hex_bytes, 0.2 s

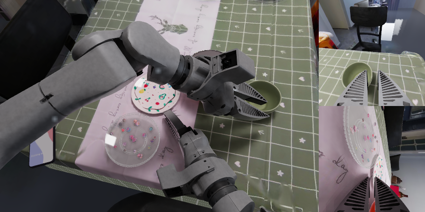R -34 544 256, -40 38 84, -16 -92 35, 13. L 185 494 245, 77 64 -4, -8 4 -100, 29. Camera 563, -10 88 47, 99 11 0

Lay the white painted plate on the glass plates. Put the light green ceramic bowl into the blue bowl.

7F682D894800800800E1C7CA81188E800800800C04
